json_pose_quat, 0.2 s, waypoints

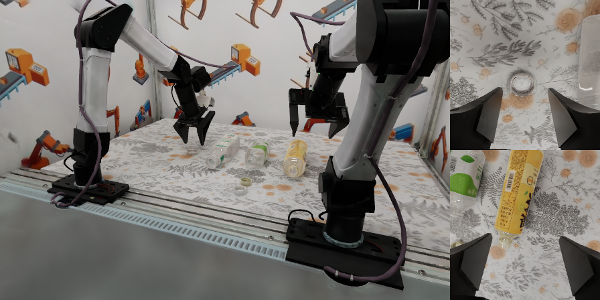R 292 -214 135, 62 22 -75, 30 -95 -3, 94. L 348 177 48, 39 -8 -92, -9 -99 4, 64. Camera -505 -263 358, 88 34 -34, 36 -93 0
{"right": {"position": [0.292, -0.214, 0.135], "rotation": [0.069, -0.926, -0.136, -0.347], "gripper": 0.094}, "left": {"position": [0.348, 0.177, 0.048], "rotation": [0.031, 0.979, -0.041, 0.199], "gripper": 0.064}}

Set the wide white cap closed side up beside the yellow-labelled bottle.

{"right": {"position": [0.306, -0.214, 0.153], "rotation": [0.065, -0.906, -0.148, -0.392]}, "left": {"position": [0.347, 0.176, 0.038], "rotation": [0.018, 0.981, -0.047, 0.188]}}
